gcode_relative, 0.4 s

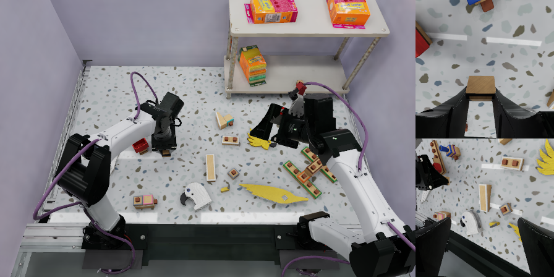R 258 -158 227, 58 54 -61, 12 -80 -59, 87. L 283 158 73, 26 4 -97, 8 -100 -1, 31. Camera -170 15 961, 49 0 -87, 0 -100 1

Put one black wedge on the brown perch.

T2 G91 G1 X33.7 Y31.6 Z12.7 A0.6 B2.9 C-15.4 S0.0
